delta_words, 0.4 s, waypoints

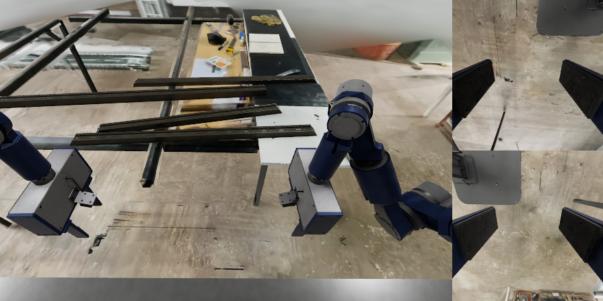R 173 505 236, -1 100 0, -1 0 100, 72. L -334 503 232, 0 100 0, 2 0 -100, 74. Base. Head 0 48. Camera 589, 1 74 67, 100 -1 0

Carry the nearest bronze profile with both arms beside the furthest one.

R tipaway 0 close 2 L right 0 close 1 B520498501
